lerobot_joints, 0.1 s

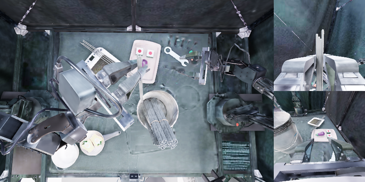R joints -71 -17 62 95 57 -132, 201 -205 164, 14 93 -34, 99 -14 1, 52. L joints -9 -2 -21 66 56 -67, 91 -14 550, 65 -76 -9, -74 -65 17, 10. Camera 3 -2 882, 12 -2 -99, 1 -100 2
{"right_j1.pos": -70.9, "right_j2.pos": -17.4, "right_j3.pos": 62.0, "right_j4.pos": 94.9, "right_j5.pos": 56.6, "right_j6.pos": -131.6, "right_grip.pos": 99, "left_j1.pos": -8.6, "left_j2.pos": -2.0, "left_j3.pos": -21.1, "left_j4.pos": 65.8, "left_j5.pos": 55.8, "left_j6.pos": -67.3, "left_grip.pos": 20}

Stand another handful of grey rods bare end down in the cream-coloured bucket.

{"right_j1.pos": -70.9, "right_j2.pos": -17.4, "right_j3.pos": 62.0, "right_j4.pos": 94.9, "right_j5.pos": 56.6, "right_j6.pos": -131.6, "right_grip.pos": 100, "left_j1.pos": -9.9, "left_j2.pos": -2.4, "left_j3.pos": -19.7, "left_j4.pos": 66.3, "left_j5.pos": 52.1, "left_j6.pos": -65.7, "left_grip.pos": 7}
